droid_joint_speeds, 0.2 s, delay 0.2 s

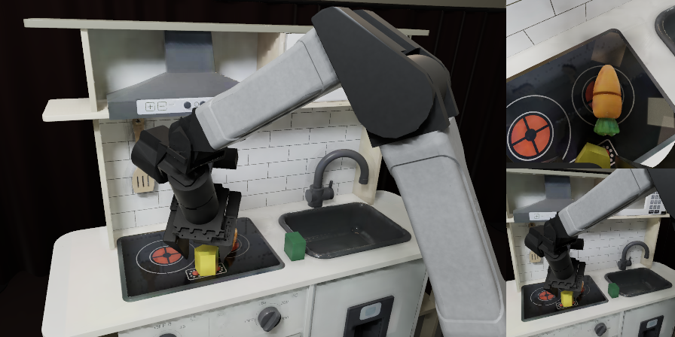R joints 35 117 84 -39 31 59, 382 200 33, 51 -28 -82, -48 -88 0, 60. Camera -153 330 412, 86 -34 -37, -36 -93 3

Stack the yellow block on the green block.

[-0.01, 0.00, 0.00, 0.00, 0.00, -0.01, 0.20]
